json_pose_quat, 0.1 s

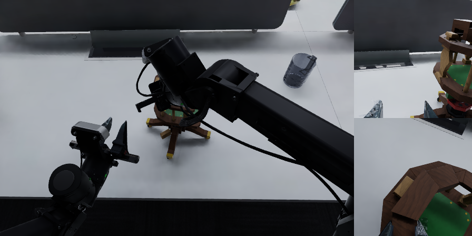R 374 38 254, 62 31 -72, 46 -89 0, 21. L 323 162 191, 96 -28 1, -28 -96 7, 36. Camera 4 4 707, 54 2 -84, -1 -100 -3
{"right": {"position": [0.374, 0.038, 0.254], "rotation": [0.087, -0.902, -0.218, -0.364], "gripper": 0.021}, "left": {"position": [0.323, 0.162, 0.191], "rotation": [0.126, 0.699, -0.077, 0.700], "gripper": 0.036}}

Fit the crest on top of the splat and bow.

{"right": {"position": [0.376, 0.038, 0.252], "rotation": [0.080, -0.901, -0.211, -0.369], "gripper": 0.000}, "left": {"rotation": [0.127, 0.699, -0.077, 0.700], "gripper": 0.037}}
